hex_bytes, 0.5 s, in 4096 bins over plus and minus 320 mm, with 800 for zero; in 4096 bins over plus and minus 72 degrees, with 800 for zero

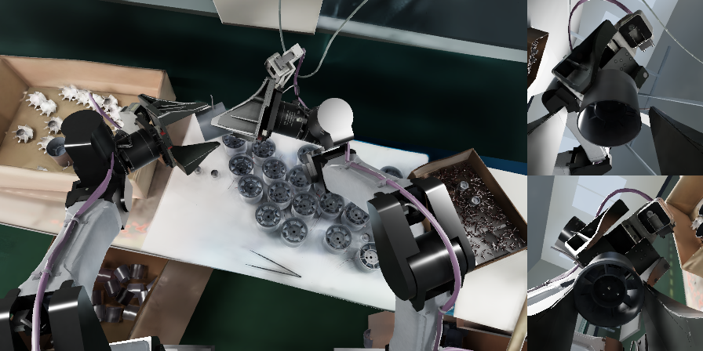R -76 553 348, -96 -21 18, -13 91 39, 55. L -101 556 341, 78 12 61, -19 -89 41, 77. Camera 814, 0 91 41, 100 0 0

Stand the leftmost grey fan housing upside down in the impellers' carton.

7FD8017FF8008008009627FF8018027FC7FF803961
